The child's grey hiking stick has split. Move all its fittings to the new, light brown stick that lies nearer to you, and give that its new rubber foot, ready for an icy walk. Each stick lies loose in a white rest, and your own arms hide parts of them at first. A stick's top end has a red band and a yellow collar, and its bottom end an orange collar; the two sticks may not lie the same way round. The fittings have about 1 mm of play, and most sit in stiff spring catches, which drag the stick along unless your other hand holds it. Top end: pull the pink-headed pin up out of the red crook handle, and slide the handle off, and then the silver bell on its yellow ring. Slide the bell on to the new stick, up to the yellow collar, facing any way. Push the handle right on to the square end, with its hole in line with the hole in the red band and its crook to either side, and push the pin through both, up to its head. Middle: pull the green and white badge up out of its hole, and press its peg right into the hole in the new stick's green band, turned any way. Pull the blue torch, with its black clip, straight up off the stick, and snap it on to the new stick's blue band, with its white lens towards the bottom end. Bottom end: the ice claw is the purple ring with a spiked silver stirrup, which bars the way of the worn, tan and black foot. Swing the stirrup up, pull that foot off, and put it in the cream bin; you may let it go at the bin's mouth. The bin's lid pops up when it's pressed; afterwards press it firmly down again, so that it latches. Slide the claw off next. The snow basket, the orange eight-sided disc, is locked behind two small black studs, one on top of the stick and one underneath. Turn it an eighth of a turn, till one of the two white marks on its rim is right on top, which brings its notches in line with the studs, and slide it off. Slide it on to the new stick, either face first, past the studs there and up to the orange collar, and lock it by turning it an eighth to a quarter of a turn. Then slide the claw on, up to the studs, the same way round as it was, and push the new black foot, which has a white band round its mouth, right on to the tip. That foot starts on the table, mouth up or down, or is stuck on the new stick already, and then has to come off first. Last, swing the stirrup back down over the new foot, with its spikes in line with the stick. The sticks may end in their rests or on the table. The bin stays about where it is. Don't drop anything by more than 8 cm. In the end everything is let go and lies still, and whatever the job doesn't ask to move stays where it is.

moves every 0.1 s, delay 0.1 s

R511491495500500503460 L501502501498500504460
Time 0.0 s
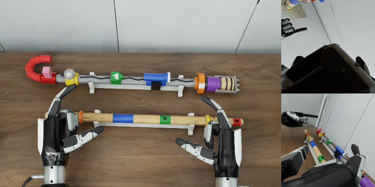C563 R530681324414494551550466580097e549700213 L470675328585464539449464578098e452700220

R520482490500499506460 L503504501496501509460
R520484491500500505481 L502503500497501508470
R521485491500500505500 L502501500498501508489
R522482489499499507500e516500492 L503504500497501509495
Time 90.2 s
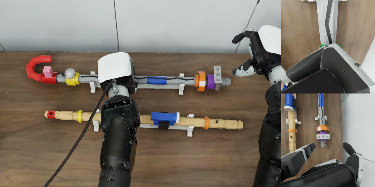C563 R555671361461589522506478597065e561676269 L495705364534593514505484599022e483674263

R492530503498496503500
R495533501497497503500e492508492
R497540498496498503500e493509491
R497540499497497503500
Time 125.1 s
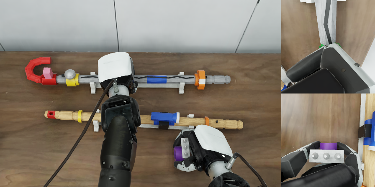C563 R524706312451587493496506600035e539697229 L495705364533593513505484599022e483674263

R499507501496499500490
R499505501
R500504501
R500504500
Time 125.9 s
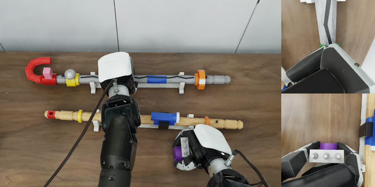C563 R524709312451586490497510599035e538697230 L495705364533593513505484599022e483674263

R499501499
R499501499
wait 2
R499501500500500500540
R499501500500500500540
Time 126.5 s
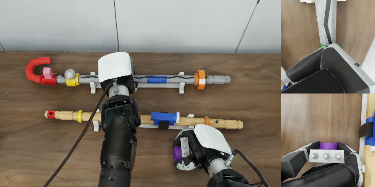C563 R524709312451587490496509599036e538697230 L495705364533593513505484599022e483674263

R499501500499500500531
R500500500500500500508
hold
hold
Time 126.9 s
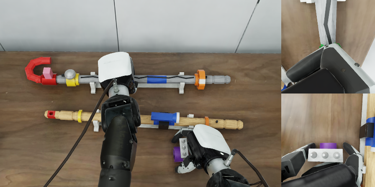C563 R523709312451586489496510599065e539697230 L495705364533593513505484599022e483674263

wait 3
R507497500
R513494501501500499500
R520488502507500499500
R524483502513501499500e517505489
R522480503517501500500e514505483
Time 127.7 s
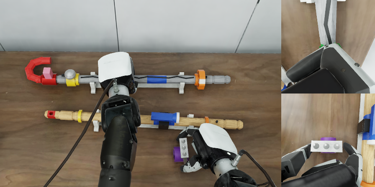C563 R528704313451587497495501600065e543698229 L495705364533593513505484599022e483674263

R521482503517501500500
R519479514517502498496
R518476525517503498500
R513481533514502498500
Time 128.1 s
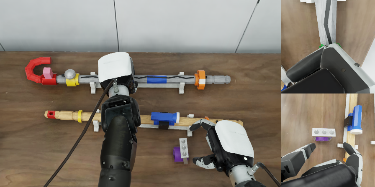C563 R535696318452586519497477597065e547699226 L495705364533593513505484599022e483674263

R510488537512502498500
R507492537510501499500
R506495537509501499500
R507498539509501498500
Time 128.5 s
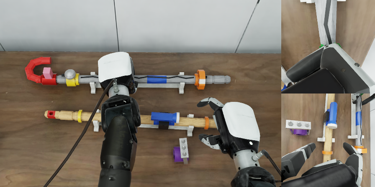C563 R539692331454583533499463593065e550698231 L495705364533593513505484599022e483674263

R507500539510501499500
R504500525506501499500e512496513
R505503525505501499500e512496514
R505503532508501499500
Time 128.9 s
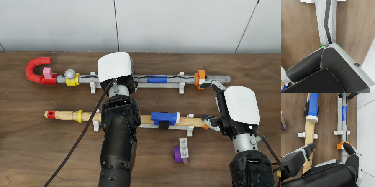C563 R541692343456579543500453588065e553696238 L495705364533593513505484599022e483674263

R506504538509501499500
R505509535508501499500
R504512530506501499500
R502513524504501499500
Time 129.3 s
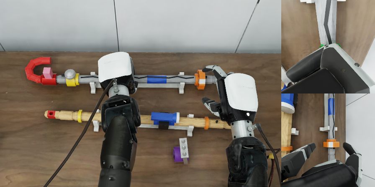C563 R543694356458574553501442582065e555693244 L495705364533593513505484599022e483674263

R502510519503501499500
R500509513
R500510508
R499510505
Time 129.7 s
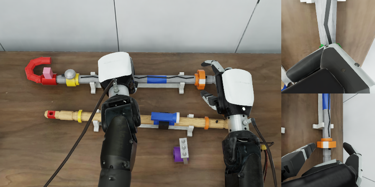C563 R543698361459573555501440580065e556691248 L495705364533593513505484599022e483674263

R499508505e507498504
R499506505e508497505
R500506504
R500506503
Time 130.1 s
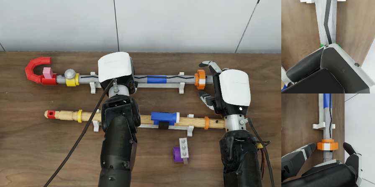C563 R542701362459573555501440580065e557691250 L495705364533593513505484599022e483674263

R500506503
R500503503
R500501502
R500499502
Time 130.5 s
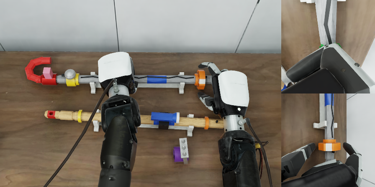C563 R543703363459573555501440580065e557690250 L495705364533593513505484599022e483674263

R501499501
hold
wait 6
R499500502501500500500
R499502503
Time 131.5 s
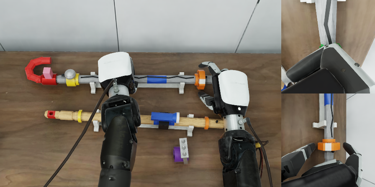C563 R543703363459573556501440580065e558690251 L495705364533593513505484599022e483674263

R499503502501500500460
R499502500500500500460
R499501500500500500460
R499501500500500500460
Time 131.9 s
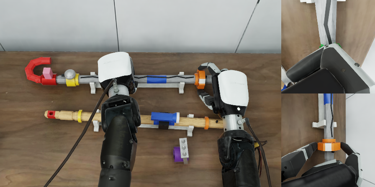C563 R543704364459572556501439579052e558690251 L495705364533593513504484599022e483674263

R499500500500500500460
R499500500
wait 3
R499499500494499500490
R500499501488499500490
R500497502483500500490
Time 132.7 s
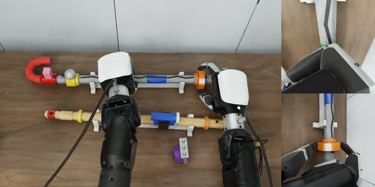C563 R543704364459576550500445584052e558689253 L495705364533593513504484599022e483674263

R501496502480501499490
R501497502480501499490
R500497502480500500490
R500496503480500500490
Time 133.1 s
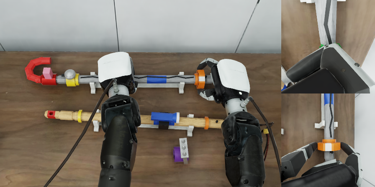C563 R543703364459587528501470595052e558685259 L495705364533593513504484599022e483674263

R500497503479500500490
R500497503479501499490
R499497503479500499490e492472531
R500498503484500499490e490476525
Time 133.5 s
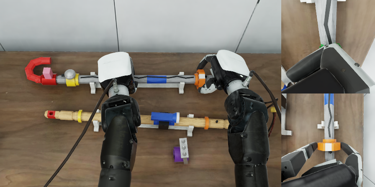C563 R543703365461592502501498600052e558677268 L495705364533593513504484599022e483674263

R499497503489501501490
R498498502494500501490
R498499501
hold
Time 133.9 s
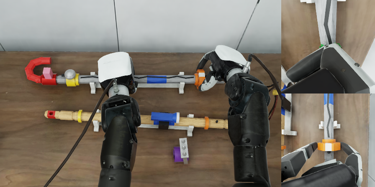C563 R543703365460591492500509600052e556672274 L495705364534593513504484599022e483674263

hold
hold
R500500500498501501490
R500499500496501501490
R504499501497501500490 L499500500
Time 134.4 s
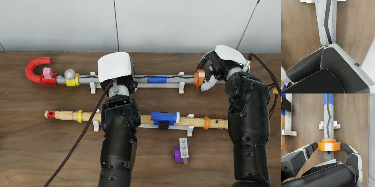C563 R543703365459591491501511599052e556671275 L495705364534593513504484599022e483674263

R506499501 L497500500
R507500500e495499501 L496500500
R509500500500501498490e493500500 L497500500
R508500500500502499490 L497500500
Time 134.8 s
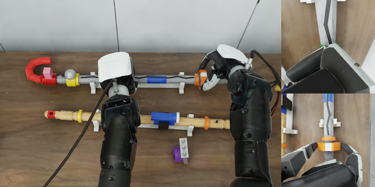C563 R545703365460591489502513599052e555670276 L495705364534593513505485599022e483674263

R506501500500502499490 L497500500
R509501500500503499490 L498500500
R511501500500503500490 L498500500
R511501501500503501490 L498500500
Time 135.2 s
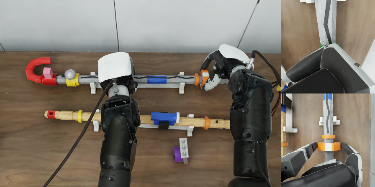C563 R546703365460591490503513599052e554670276 L495705364534593513505485599022e483674263

R512501501e498499501 L498500500
R513500501500500501490e500499501 L497500500
R510501500 L498500500
R509500500500499500490 L498500501
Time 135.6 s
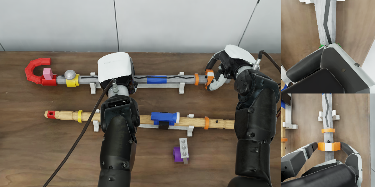C563 R549703365459591490503513599052e555670276 L495705364534593513505485599022e483674263

R510500500500499499490 L498500501
R509500500 L498500501
R509500500 L498499501
R509501500500501499490 L498499501
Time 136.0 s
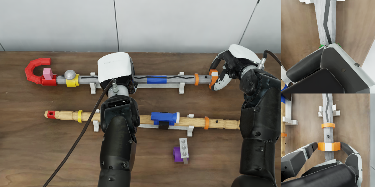C563 R552703365460591489503513599052e557669276 L495705364534593513505485599022e483674263

R508501500 L498500501
R508501500 L498500500
R510501500500502500490 L498499501
R510501500 L498500501
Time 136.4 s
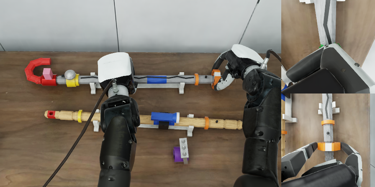C563 R554703365460591490504513599052e558669276 L495705364534593513505485599022e483674263

R510501500 L498500501
R511501499500500501490
R510501500 L498499501
R511501500500499500490
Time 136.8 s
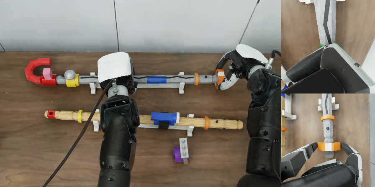C563 R557703365460591490504513599052e560669276 L495705364534593513505485599022e483674263

R510501500
R509501499500498499490
R508501500500500499490
R508500500
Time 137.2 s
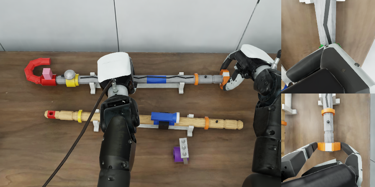C563 R560703365461591489503513599052e562668277 L494705364534593513505485599022e483674263

R507500500500501499490
R509500500500502500490
R510501500
R509501500500502501490
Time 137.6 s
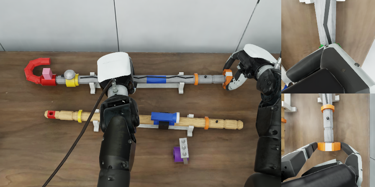C563 R562703365461591490504513599052e563668277 L494705364534593513505485599022e483674263

R509501500 L501500500
R508501499500500502490 L502500500
R509501499 L503500499
R510501499500498500490 L504501499
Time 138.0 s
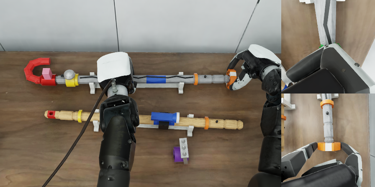C563 R565703365459591490504513599052e565667277 L494705364534593513505485599022e483674263

R509501500 L504501499
R508500500500498499490 L504502499
R505499500 L504502499
R502499500 L503502498
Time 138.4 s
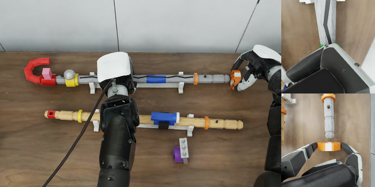C563 R568703365460591489502513599052e567667277 L494705364534593513504484599022e483674263

L503502498
L503502498
L503501499
L503501499
L503501499
L503502498
L503502498
L503501499
L503501499
L503501499
L503502498
L503502498
L502502499
L503501499
L503501499
L503502499
L503502499
L503502498
L503502498
L502501499
L503501499
L503501499
L503501499
R505496490502501500490 L503501499500501499527
R509491480503501500490 L503501499500501499527
R511493470504502500490 L502501499500500500518
